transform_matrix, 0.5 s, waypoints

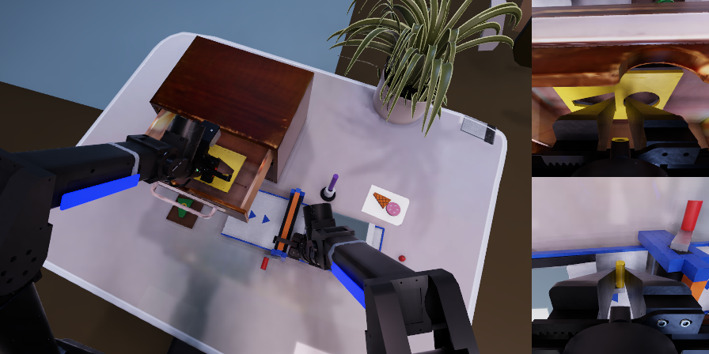R 356 -59 46, 10 19 -98, -2 98 19, 10. L 467 220 151, 46 -6 -88, 12 99 -1, 13. Camera 225 -25 803, 36 14 -92, 32 -95 -2
right matrix: -0.995 -0.016 0.100 0.356 0.003 0.982 0.188 -0.059 -0.101 0.188 -0.977 0.046; gripper: 0.010
left matrix: -0.878 0.118 0.464 0.467 0.101 0.993 -0.062 0.220 -0.468 -0.007 -0.884 0.151; gripper: 0.013

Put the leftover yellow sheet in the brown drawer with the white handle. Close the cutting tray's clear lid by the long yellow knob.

right matrix: -0.995 -0.009 0.104 0.357 0.008 0.985 0.171 -0.063 -0.104 0.171 -0.980 0.041; gripper: 0.000
left matrix: -0.876 0.118 0.468 0.467 0.109 0.993 -0.045 0.222 -0.470 0.012 -0.882 0.146; gripper: 0.028
